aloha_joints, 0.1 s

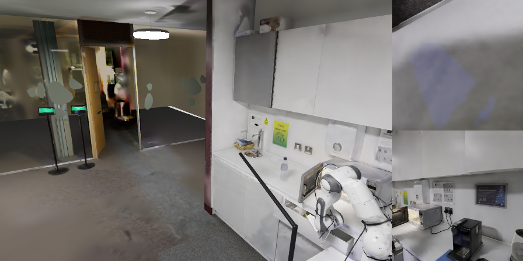R joints -79 -34 148 -148 4 191 95, 414 -248 -160, 12 -34 -93, 90 -36 25, 34. Camera -409 1308 1060, 84 -47 -27, -49 -87 0
[-1.383, -0.591, 2.586, -2.585, 0.064, 3.337, 1.667, 0.38]

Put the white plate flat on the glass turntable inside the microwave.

[-1.526, -0.578, 2.703, -2.559, 0.053, 3.346, 1.695, 0.39]
